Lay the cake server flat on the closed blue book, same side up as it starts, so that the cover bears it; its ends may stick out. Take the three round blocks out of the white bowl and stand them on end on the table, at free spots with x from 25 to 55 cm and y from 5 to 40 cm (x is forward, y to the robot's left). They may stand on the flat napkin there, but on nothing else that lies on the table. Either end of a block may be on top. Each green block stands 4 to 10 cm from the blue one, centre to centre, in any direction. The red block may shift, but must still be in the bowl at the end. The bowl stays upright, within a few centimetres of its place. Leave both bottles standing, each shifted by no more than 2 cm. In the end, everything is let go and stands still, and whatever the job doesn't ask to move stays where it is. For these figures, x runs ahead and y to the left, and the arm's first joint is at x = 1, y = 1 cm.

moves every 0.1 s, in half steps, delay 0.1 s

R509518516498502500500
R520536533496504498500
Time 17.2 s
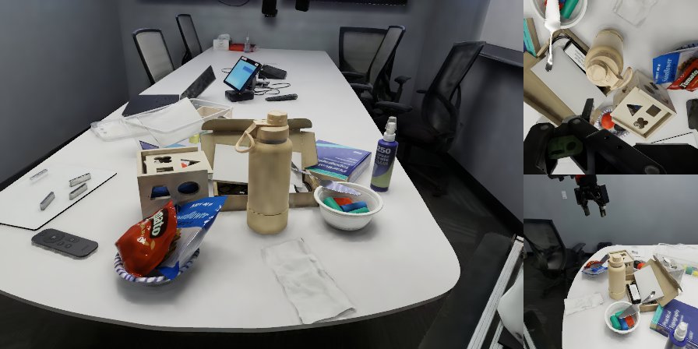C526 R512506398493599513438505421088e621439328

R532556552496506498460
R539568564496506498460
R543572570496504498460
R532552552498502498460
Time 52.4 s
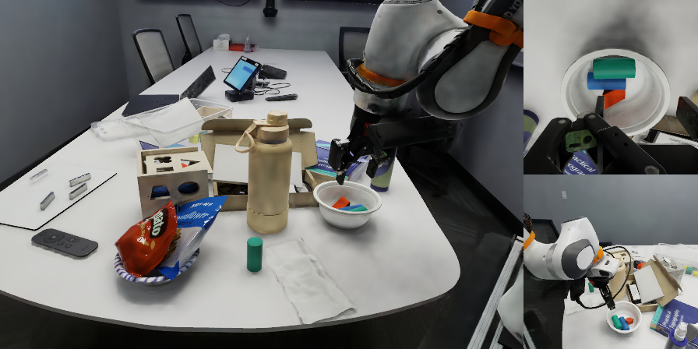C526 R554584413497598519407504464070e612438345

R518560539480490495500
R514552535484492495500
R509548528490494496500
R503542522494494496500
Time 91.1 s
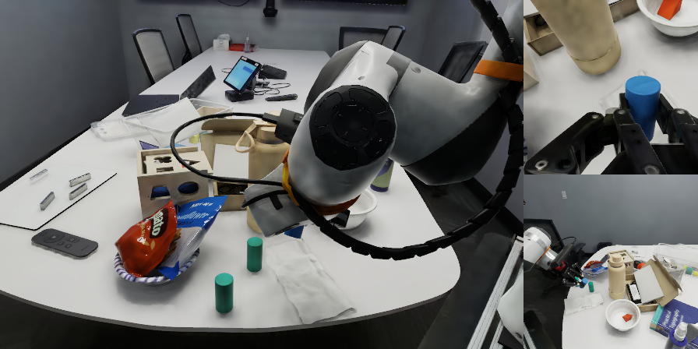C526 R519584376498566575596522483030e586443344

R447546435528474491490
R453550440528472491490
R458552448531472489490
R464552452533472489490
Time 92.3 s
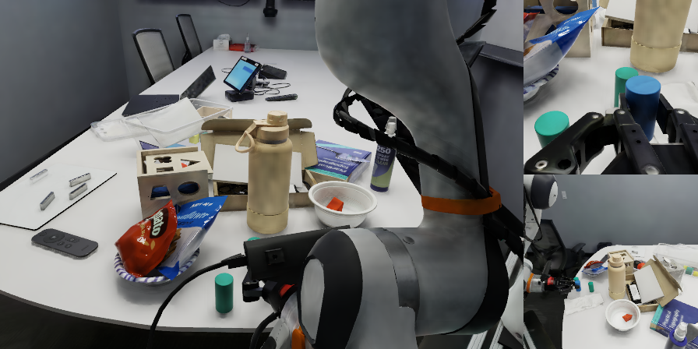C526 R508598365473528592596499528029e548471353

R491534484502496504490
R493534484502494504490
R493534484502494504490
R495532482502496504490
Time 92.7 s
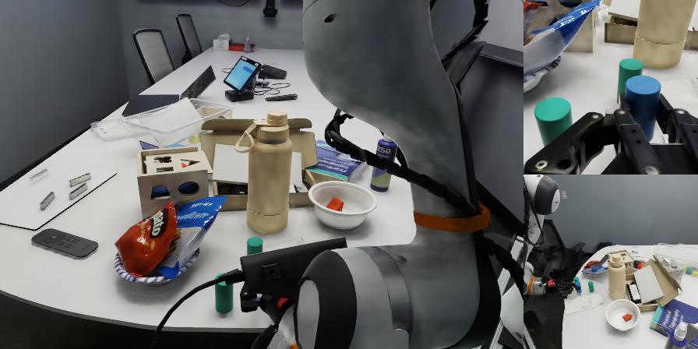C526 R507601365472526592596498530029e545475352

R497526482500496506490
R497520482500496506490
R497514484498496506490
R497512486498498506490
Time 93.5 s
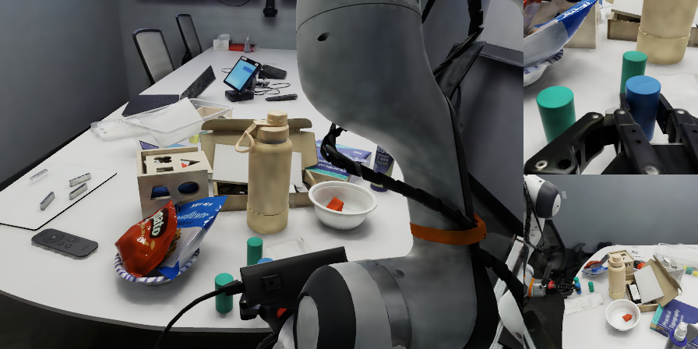C526 R507603363471526592595499531029e543477351

R500508494
hold
hold
hold
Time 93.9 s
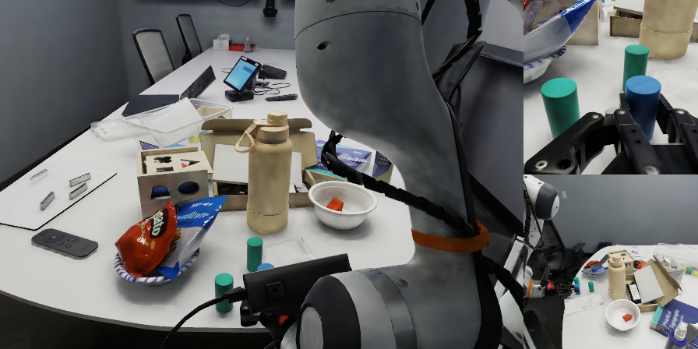C526 R507604362470526592595500531029e542478350

hold
hold
hold
R500498500500500500518
R500498500500500500518
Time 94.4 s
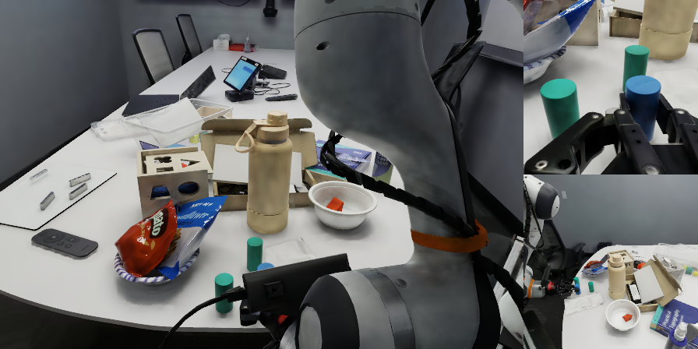C526 R507604363470526592595500531033e542478350

R500498500500500500518
R500498500500500500512
hold
hold
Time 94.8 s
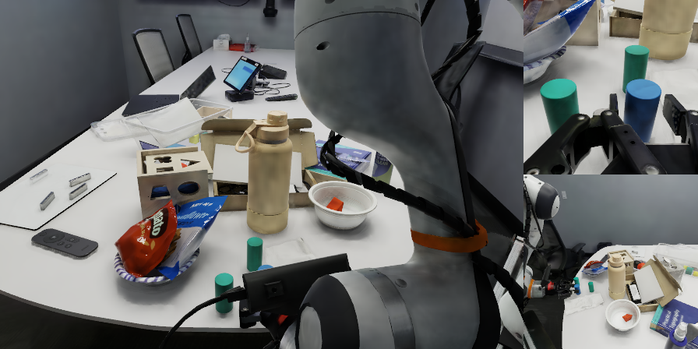C526 R507604363470526592595500531048e542478350

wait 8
R507480482
R512462467
R518424453
R524392447
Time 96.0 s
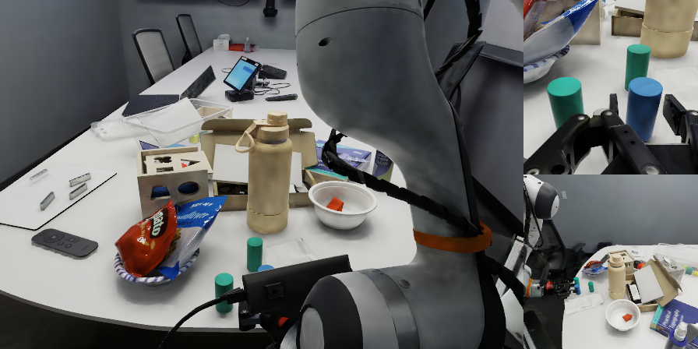C526 R507600357470527592595502530048e545474348

R524384457
R521386469504498496500
R519420489504498496500
R516452503504500494500
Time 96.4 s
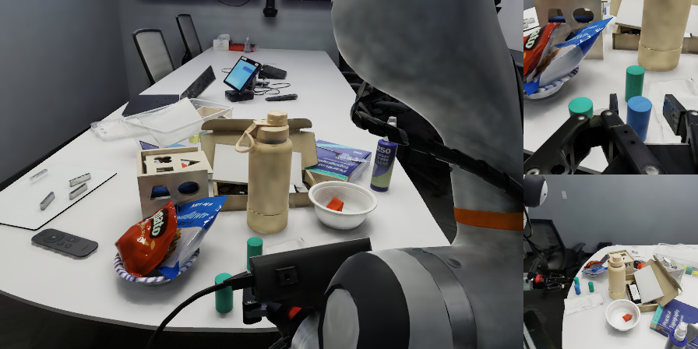C526 R508586351469525592595503531048e550466345

R514480509502500494500
R514496509500502492500
R512500505498502492500
R510500502498502492500
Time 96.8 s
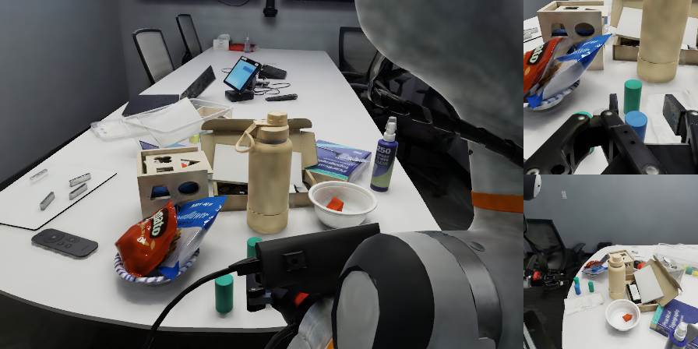C526 R509585352469525592595502531048e553463344

R506498500
R504496500
R502496500
hold
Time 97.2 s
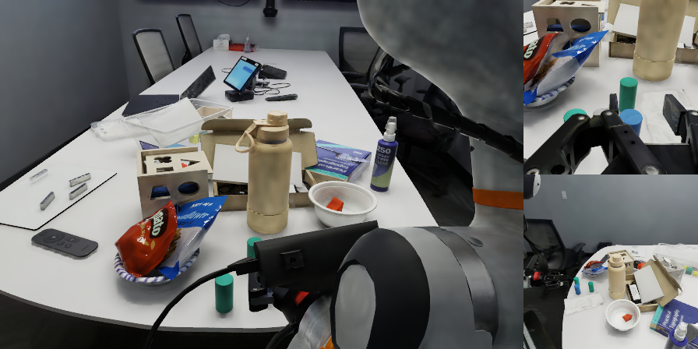C526 R510585352471526592595500530048e553463344

hold
hold
hold
hold
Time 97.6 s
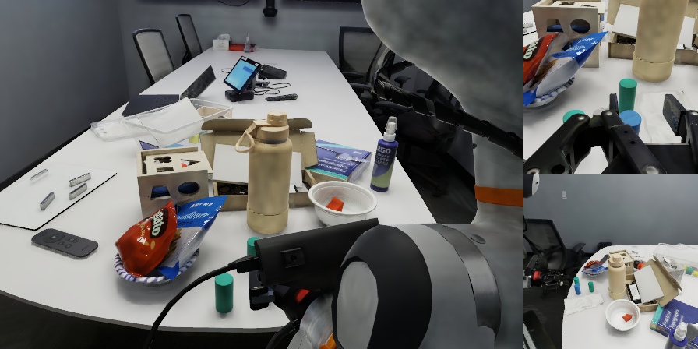C526 R510585352470526592595500531048e554462344

hold
hold
hold
hold
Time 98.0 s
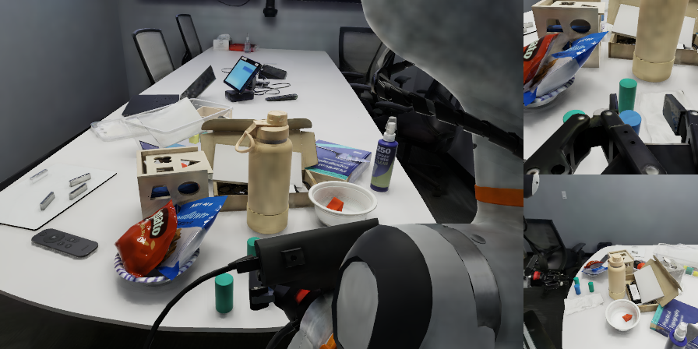C526 R510585352470526592595500531048e554462344

hold
hold
hold
hold
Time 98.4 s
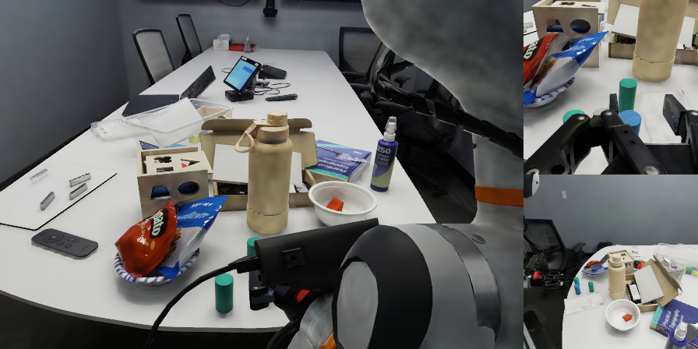C526 R510585352470526592595500531048e554462344

hold
hold
hold
hold
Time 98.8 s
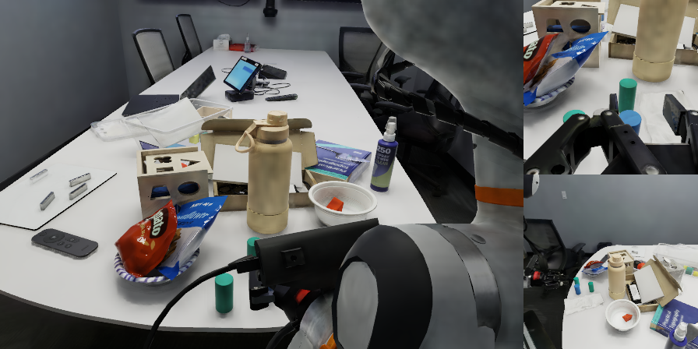C526 R510585352470526592595500531048e554462344

done
